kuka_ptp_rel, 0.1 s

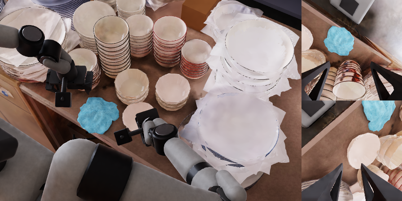R joints -51 58 -85 -117 -38 7 -34, 355 -75 98, 25 35 -90, 55 72 43, 39. L joints -65 71 -82 -125 -29 -8 -64, 311 171 171, -1 0 -100, -53 85 1, 90. Camera -39 -335 1066, 43 27 -86, 53 -85 0

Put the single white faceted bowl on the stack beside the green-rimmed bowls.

R: PTP_REL {A1 0.41, A2 -0.89, A3 0.06, A4 0.93, A5 -0.32, A6 0.23, A7 0.10}
R: GRIP(40.0)
L: GRIP(89.2)
